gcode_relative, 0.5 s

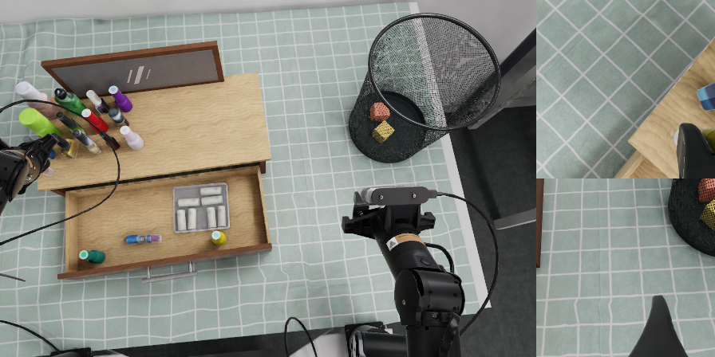R 254 -305 215, 71 -3 -71, -3 -100 0, 54. L 376 303 189, 37 33 -87, 68 -73 2, 16. Camera 124 -103 842, 28 -3 -96, -9 -100 1

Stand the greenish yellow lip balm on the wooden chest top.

T1 G91 G1 X0.0 Y0.0 Z0.0 A0.0 B0.0 C0.0 S54.9
T2 G91 G1 X-0.4 Y-0.2 Z-6.1 A0.3 B0.5 C0.4 S28.6
